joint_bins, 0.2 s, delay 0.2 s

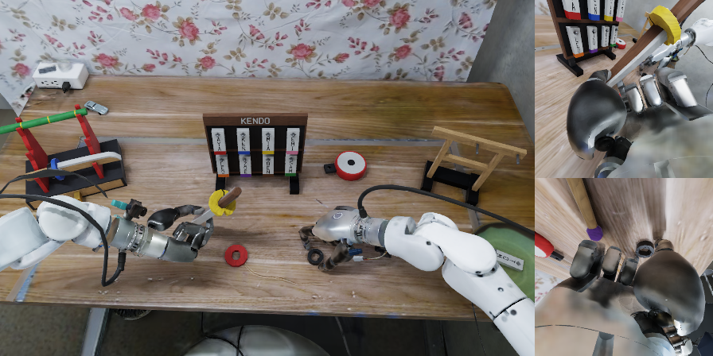R joints -58 -54 -18 -107 -40 25 28, 418 -143 15, -21 40 -89, -88 -48 0, 46, tips 27 -131 248, 28 -187 247, 29 -143 144, 51 -138 138, 63 -148 117. L joints 31 73 53 -111 168 15 46, 469 101 117, 78 -62 -13, -60 -65 -47, 11, tips -39 158 225, -39 180 226, -14 157 133, 6 160 130, 24 168 117. Camera 32 -28 877, 57 0 -82, -1 -100 0

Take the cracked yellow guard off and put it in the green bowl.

125 123 140 111 143 121 139 155 127 131 129 127 124 129 128 128 128 128 128 128 128 128 128 128 128 128 128 128 128 128 0 128 128 128 128 128 128 128 128 128 128 128 128 128 128 128
